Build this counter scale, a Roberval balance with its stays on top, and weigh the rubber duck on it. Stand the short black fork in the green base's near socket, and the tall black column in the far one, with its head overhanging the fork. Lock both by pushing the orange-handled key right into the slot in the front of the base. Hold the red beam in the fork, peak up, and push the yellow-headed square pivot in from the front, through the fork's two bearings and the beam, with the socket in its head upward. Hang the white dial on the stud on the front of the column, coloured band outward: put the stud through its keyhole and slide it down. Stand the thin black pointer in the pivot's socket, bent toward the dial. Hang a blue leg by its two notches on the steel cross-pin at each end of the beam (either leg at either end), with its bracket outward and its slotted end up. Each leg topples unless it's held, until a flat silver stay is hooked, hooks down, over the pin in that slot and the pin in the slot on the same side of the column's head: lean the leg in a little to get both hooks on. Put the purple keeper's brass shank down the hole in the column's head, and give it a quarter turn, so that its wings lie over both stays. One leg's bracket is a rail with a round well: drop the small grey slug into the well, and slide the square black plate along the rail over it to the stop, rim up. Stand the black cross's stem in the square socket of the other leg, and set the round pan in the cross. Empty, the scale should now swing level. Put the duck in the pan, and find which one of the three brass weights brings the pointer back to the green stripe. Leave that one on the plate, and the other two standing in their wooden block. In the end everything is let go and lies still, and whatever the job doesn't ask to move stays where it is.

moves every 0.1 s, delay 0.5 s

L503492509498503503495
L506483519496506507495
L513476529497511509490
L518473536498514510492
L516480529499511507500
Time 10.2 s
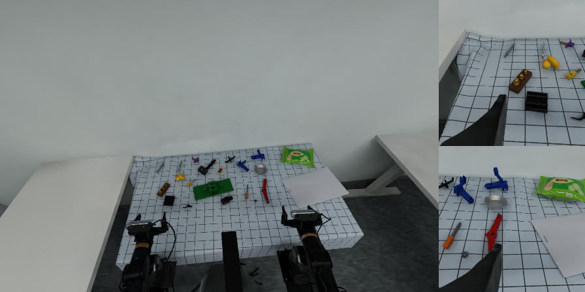C549 R579690325507538592600491496100 L420690320490534594599506509101

L518485530500511507491
L522490532499512507492
L524490534499513507500
L527493534499514506491
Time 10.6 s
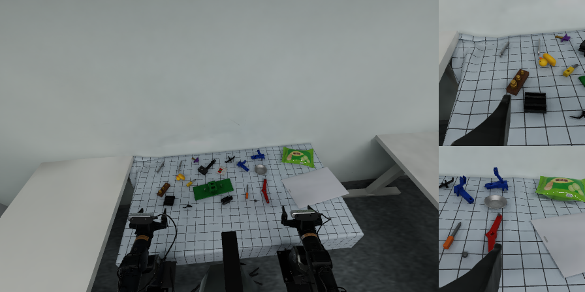C549 R579690325507538592600491496100 L423686327496540591599513498090

L530497533499514505491
L531501532499514505495
L532504530499515503491
L534508529499515502492
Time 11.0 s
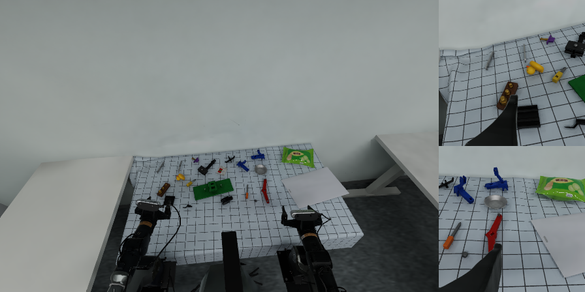C549 R579690325507538592600491496100 L429684337505544590597520484082

L536510527498515501500
L538512523498515500491
L539516520497515499491
L539516519498514499495
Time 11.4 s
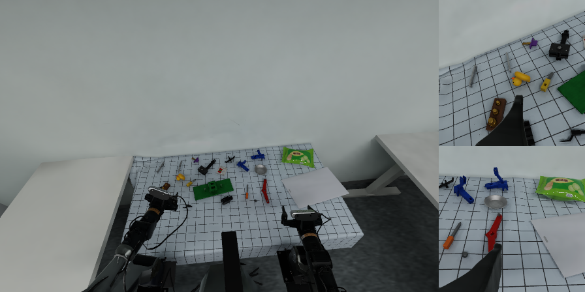C549 R579690325507538592600491496100 L438685347515548586592526469069

L539519516497514499492
L539521513497514498492
L539522510497514498500
L539524507497514498495
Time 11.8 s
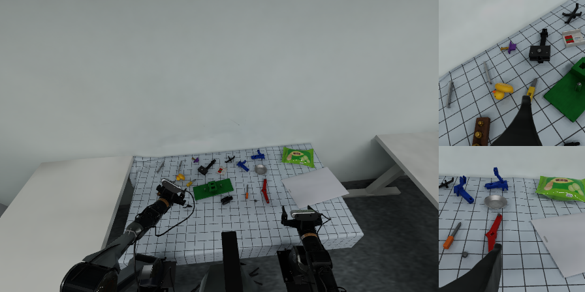C549 R579690325507538592600491496100 L449691355527553580585526454058

L539525504496514497495
L538526503496513497500
L537527499495513497500
L536527497495513497500
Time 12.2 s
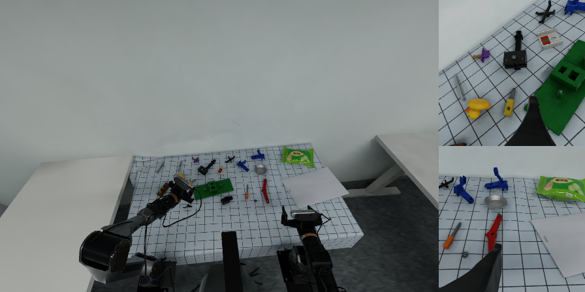C549 R579690325507538592600491496100 L462700360541558571575523438049

L536528495494513496500
L535529492494513496500
L534529489494512496500
L531527489494511496500
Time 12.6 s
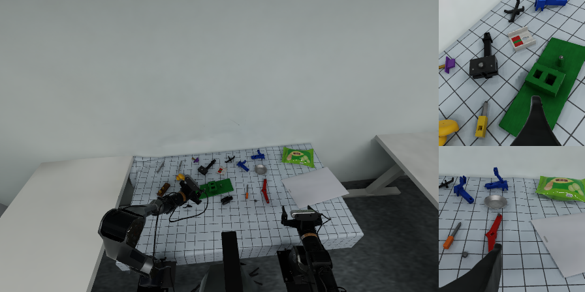C549 R579690325507538592600491496100 L471709361550561562567519428046

L523518492496508496500
L519515492496507497500
L517514492497506497500
L516514492497505497500
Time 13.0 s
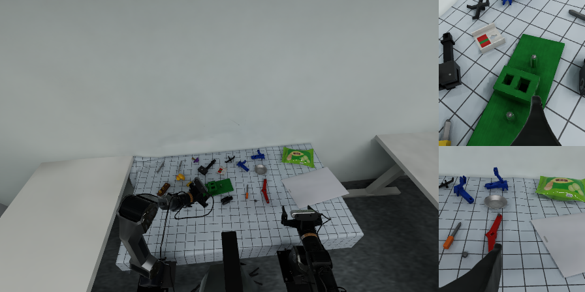C549 R579690325507538592600491496100 L482719359559564550556512418046

L515512493497505497500
L513509494498504497500
L511506495498504498500
L510505495498503498500
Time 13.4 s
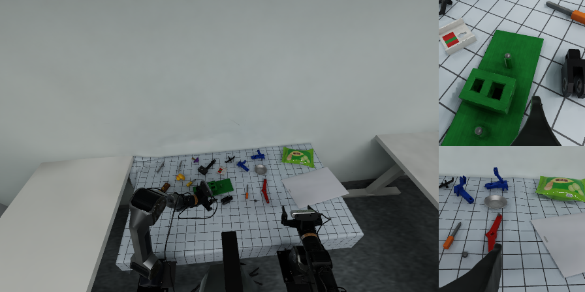C549 R579690325507538592600491496100 L487726356564565541549507413046

L509505496498503498500
L509506495498503498500
L509506496498502497500
L508503497499502497500
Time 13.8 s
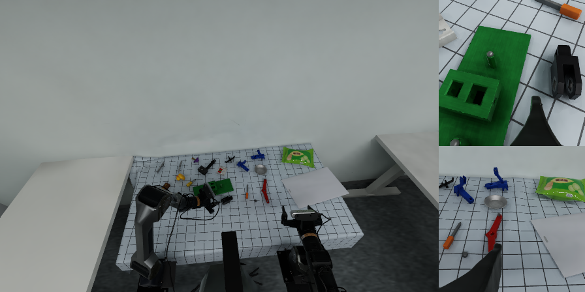C549 R579690325507538592600491496100 L491730354567565537546504411046

L506501498
L505499499
L504499499
L504499499
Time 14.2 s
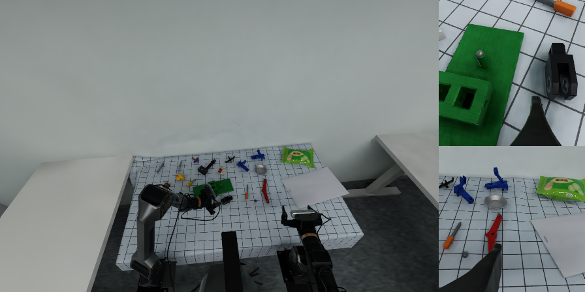C549 R579690325507538592600491496100 L492732353568565534543502410046

L504499499
L504499499
L503500499
hold
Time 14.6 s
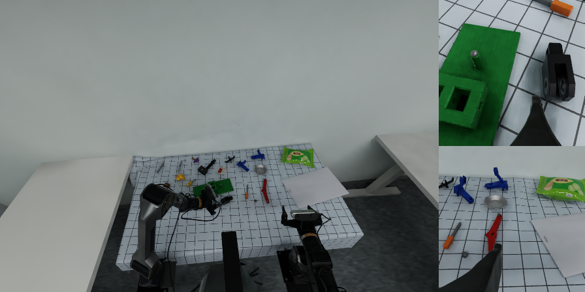C549 R579690325507538592600491496100 L493732353569565533543501410046

hold
hold
hold
L506506503
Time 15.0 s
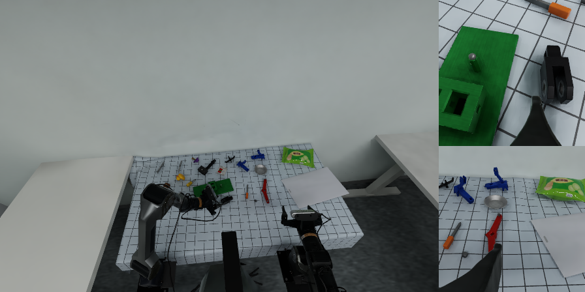C549 R579690325507538592600491496100 L494732353570564533542501409046

L510510504
L511511505
L510510505
L509508505
L507507504
L506506504
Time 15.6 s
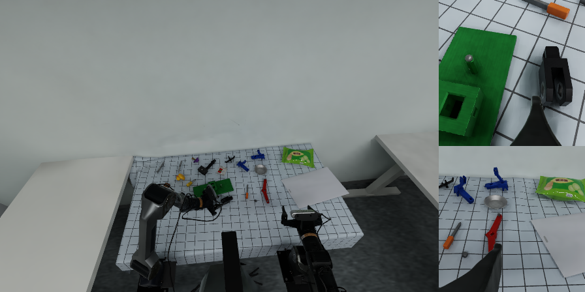C549 R579690325507538592600491496100 L496734353570564532542500409046

L505505504
L506505504
L506505504
L504504503
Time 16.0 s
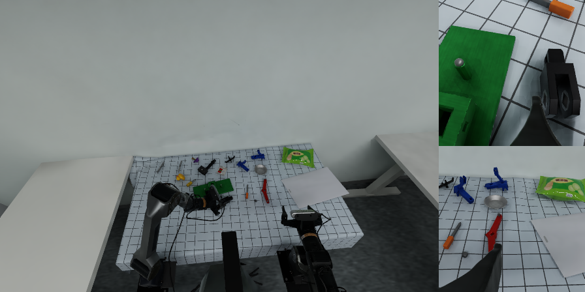C549 R579690325507538592600491496100 L499737354570564532542500409046

L501502503500500501486
L499501502500500501486
L498501502500500501493
L498502500
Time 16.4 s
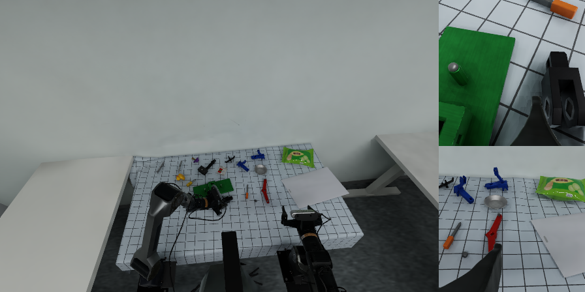C549 R579690325507538592600491496100 L501739355570564532542500409046

L498502500
L497502501
L497502500500499501492
L498501500500499501492
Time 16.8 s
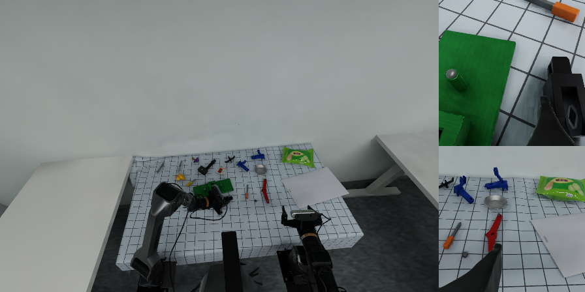C549 R579690325507538592600491496100 L502739355570563532542500409032

hold
hold
hold
hold
